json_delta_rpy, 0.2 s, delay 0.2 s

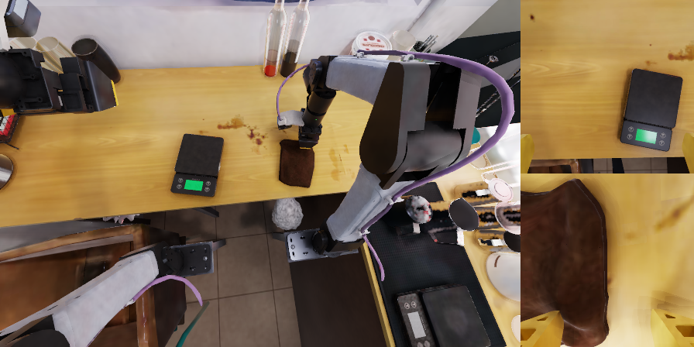R 338 -213 22, -12 3 -99, 98 -17 -13, 52. L 278 249 310, 49 -2 -87, -1 -100 2, 93. Camera 55 -2 544, 31 -9 -95, -11 -99 6

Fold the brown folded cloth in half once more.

{"right": {"position": {"x": 1.4, "y": -0.1, "z": -1.6}, "rotation": {"roll": -0.1, "pitch": 0.0, "yaw": 0.0}}}
